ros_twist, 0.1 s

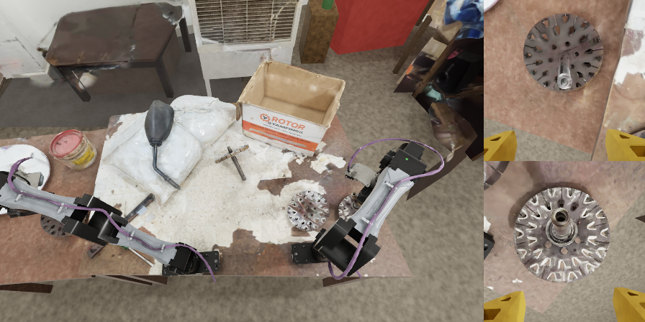R 130 -377 207, 9 -12 -99, 67 -73 15, 56. L 185 687 199, 19 27 -94, 20 -95 -23, 56. Camera -146 46 976, 49 -3 -87, -8 -100 -2

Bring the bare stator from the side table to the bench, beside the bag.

right_twist: {linear: {x: -0.003, y: 0.003, z: 0.011}, angular: {x: -0.02, y: 0.00, z: 0.01}}
right_gripper: {position: 0.056}
left_twist: {linear: {x: 0.000, y: 0.000, z: 0.000}, angular: {x: 0.00, y: 0.00, z: 0.00}}
left_gripper: {position: 0.056}
